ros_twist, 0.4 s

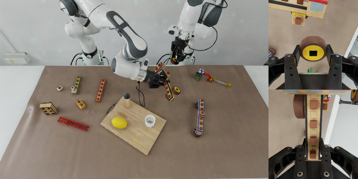R 465 153 170, -5 86 -50, -18 49 86, 32. L 334 213 229, 6 -5 -100, -97 -25 -5, 52. Camera 1043 -50 897, -59 1 -81, 1 100 1

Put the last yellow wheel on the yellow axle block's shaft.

right_twist: {linear: {x: 0.000, y: 0.000, z: 0.000}, angular: {x: 0.00, y: 0.00, z: 0.00}}
right_gripper: {position: 0.000}
left_twist: {linear: {x: 0.091, y: -0.025, z: -0.075}, angular: {x: -0.24, y: -0.24, z: -0.28}}
left_gripper: {position: 0.012}
